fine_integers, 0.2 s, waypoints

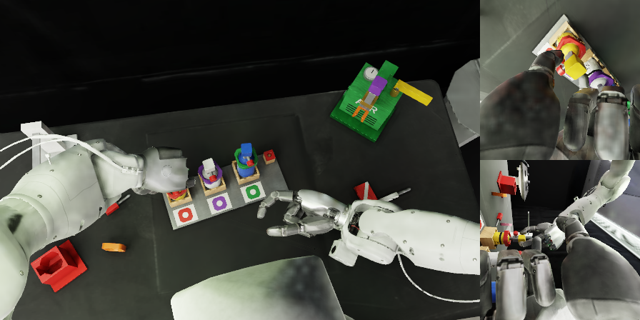R 322 -59 173, -25 97 1, -79 -20 58, 38, tips -54 -71 200, -51 -117 200, -27 -76 100, -7 -79 93, 14 -82 84. L 460 122 121, 27 1 -96, 16 -99 3, 39, tips -49 71 197, -47 119 197, -26 77 98, -6 78 94, 16 80 88. Camera 170 25 1028, 32 -6 -94, -18 -98 0
32222,-5856,17312,-10843,15861,18204,3784,-5440,-7103,20038,-5098,-11719,19958,-2736,-7605,9981,-702,-7870,9259,1384,-8203,8448,46025,12153,12099,30942,2485,4255,3876,-4912,7084,19676,-4683,11896,19692,-2583,7723,9842,-554,7832,9399,1588,8046,8815

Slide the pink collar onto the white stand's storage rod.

32216,-5861,17303,-10836,15859,18193,4038,-5422,-7143,20028,-5077,-11668,19946,-2737,-7606,9980,-703,-7872,9256,1391,-8193,8459,45738,12147,13294,30940,2503,4273,4149,-4909,7089,19675,-4683,11894,19691,-2578,7716,9851,-554,7832,9399,1592,8041,8822
